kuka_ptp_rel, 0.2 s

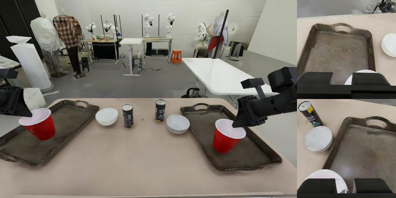R joints -5 90 70 -34 -27 -19, 376 -370 131, 56 40 -72, 44 -88 -15, 3. L joints 14 95 78 -32 24 17, 417 447 147, 67 -25 -70, -25 -96 11, 3. Camera 17 -26 475, 85 -1 -53, -1 -100 1

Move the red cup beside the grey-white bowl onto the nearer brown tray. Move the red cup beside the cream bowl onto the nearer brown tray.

R: PTP_REL {A1 0.03, A2 0.52, A3 -2.39, A4 2.70, A5 -0.08, A6 -0.12}
R: GRIP(0.9)
L: PTP_REL {A1 -0.02, A2 0.88, A3 -1.45, A4 1.70, A5 0.12, A6 0.32}
L: GRIP(0.0)
